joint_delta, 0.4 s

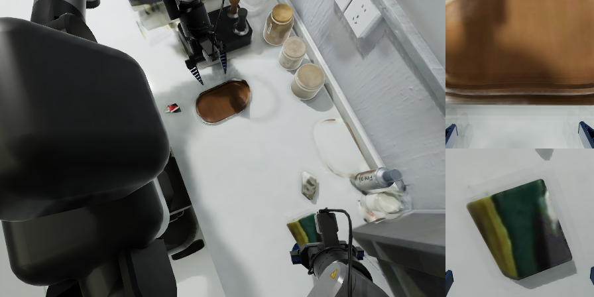R joints -26 -77 15 -109 101 -81 47, 377 -333 116, 19 14 -97, 95 -29 15, 101. L joints -19 76 -32 -88 -61 -62 2, 316 287 31, 7 -64 -77, -99 -10 0, 86. Camera 174 -158 825, 9 23 -97, 93 -37 0

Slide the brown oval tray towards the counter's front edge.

R345522651539515450480500 L492481491522491495514490
